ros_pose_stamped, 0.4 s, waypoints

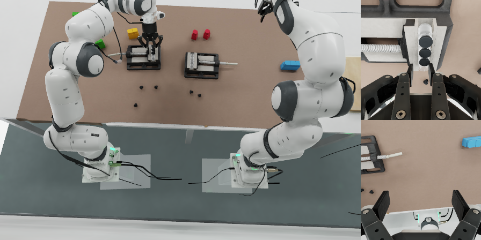R 527 -406 353, -8 -1 -100, -12 -99 2, 88. L 538 152 82, -49 -2 -87, 7 -100 -1, 29. Camera -206 -27 1177, 31 0 -95, 4 -100 1
right_pose: {position: {x: 0.5268, y: -0.4055, z: 0.3529}, orientation: {x: 0.997, y: -0.059, z: -0.039, w: 0.009}}
right_gripper: {position: 0.0876}
left_pose: {position: {x: 0.5379, y: 0.1515, z: 0.0818}, orientation: {x: 0.967, y: 0.036, z: -0.253, w: 0.004}}
left_gripper: {position: 0.0293}

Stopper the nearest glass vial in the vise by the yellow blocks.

right_pose: {position: {x: 0.5268, y: -0.4055, z: 0.3529}, orientation: {x: 0.997, y: -0.058, z: -0.039, w: 0.008}}
left_pose: {position: {x: 0.5241, y: 0.1236, z: 0.0940}, orientation: {x: 0.965, y: 0.042, z: -0.259, w: 0.016}}
left_gripper: {position: 0.0339}
